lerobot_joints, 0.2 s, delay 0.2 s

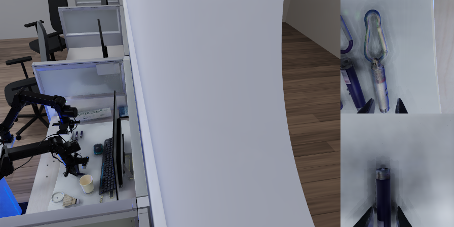R joints 20 143 139 -70 9 33, 517 -138 69, 25 -7 -97, -24 -97 1, 23. L joints -12 126 117 -76 -4 80, 439 212 96, 4 4 -100, -100 5 -4, 22. Camera 874 -1278 1305, 13 79 -60, 99 -16 0
{"right_j1.pos": 20.1, "right_j2.pos": 143.4, "right_j3.pos": 138.7, "right_j4.pos": -70.4, "right_j5.pos": 8.9, "right_j6.pos": 33.0, "right_grip.pos": 26, "left_j1.pos": -12.2, "left_j2.pos": 125.6, "left_j3.pos": 117.1, "left_j4.pos": -76.5, "left_j5.pos": -4.3, "left_j6.pos": 79.7, "left_grip.pos": 25}

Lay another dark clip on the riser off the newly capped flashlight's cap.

{"right_j1.pos": 20.1, "right_j2.pos": 143.5, "right_j3.pos": 138.2, "right_j4.pos": -69.9, "right_j5.pos": 9.1, "right_j6.pos": 33.3, "right_grip.pos": 27, "left_j1.pos": -17.0, "left_j2.pos": 113.9, "left_j3.pos": 98.8, "left_j4.pos": -70.8, "left_j5.pos": -3.1, "left_j6.pos": 77.4, "left_grip.pos": 25}
